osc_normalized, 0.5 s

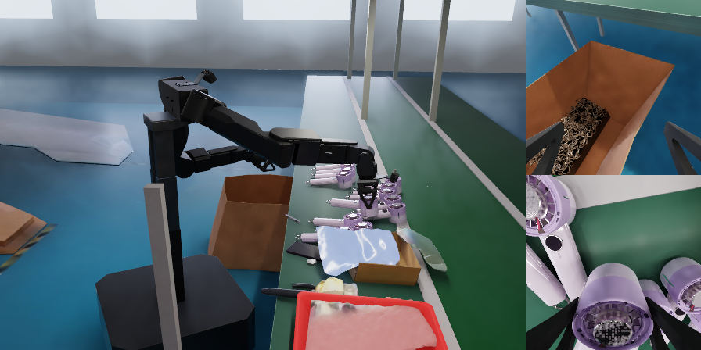R 582 -611 99, 9 -12 -99, -64 -77 4, 62. L 611 268 -39, 84 8 -53, 2 -99 -12, 99. Base. Camera -429 -1903 784, 39 85 -34, 91 -42 0

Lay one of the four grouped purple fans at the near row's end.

[0.009, 0.162, 0.107, -0.007, 0.009, 0.035, 0.58, 0.000, 0.000, 0.000, 0.000, 0.000, 0.000, -0.98, 0.000, 0.000, 0.000]
